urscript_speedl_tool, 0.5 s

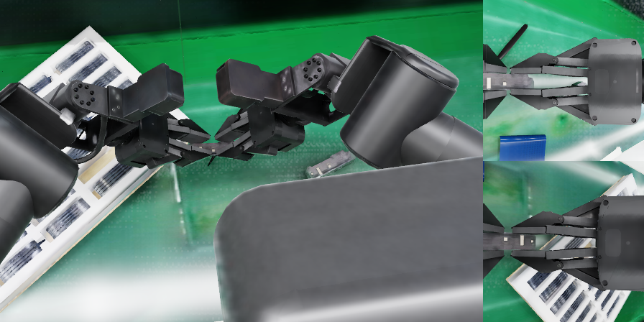R -18 791 324, -64 77 -7, -12 0 99, 18. L -62 786 319, 70 71 8, 11 0 -99, 18. Camera 881, 0 94 35, 100 0 0

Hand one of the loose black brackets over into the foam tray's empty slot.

speedl(in_tool([0.001, -0.002, 0.000, 0.00, 0.00, 0.00]), a=5) # right
rq_move(107) # right
speedl(in_tool([0.002, 0.000, -0.001, 0.00, 0.01, 0.00]), a=5) # left
rq_move(255) # left
